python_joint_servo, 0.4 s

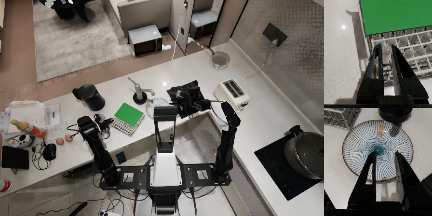R joints 25 101 -68 -13 38 -35, 405 -54 155, 27 86 -44, 95 -30 0, 20. L joints 38 93 -21 -41 -73 46, 312 356 92, 67 -61 -43, -67 -74 0, 10. Camera -96 26 1042, 46 -1 -89, -2 -100 0
right.servo_j([0.434, 1.767, -1.186, -0.226, 0.655, -0.618])
right.gripper.move(0.020)
left.servo_j([0.657, 1.620, -0.365, -0.708, -1.270, 0.802])
left.gripper.move(0.010)

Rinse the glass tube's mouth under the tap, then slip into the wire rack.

right.gripper.move(0.022)
left.servo_j([0.659, 1.625, -0.371, -0.699, -1.284, 0.812])
left.gripper.move(0.049)
